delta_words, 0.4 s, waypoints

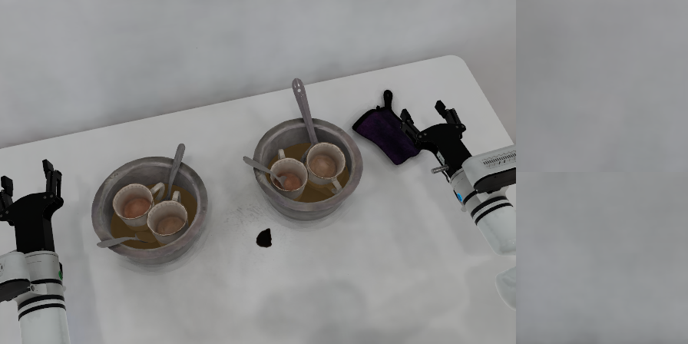R 294 685 479, -30 12 95, 95 -1 30, 62. L -356 645 331, -32 2 95, 93 -19 32, 62. Camera 801, 0 88 47, 100 0 0

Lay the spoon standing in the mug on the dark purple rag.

R left 9 up 8 near 4 tipnear 3 ccw 4 tipright 1
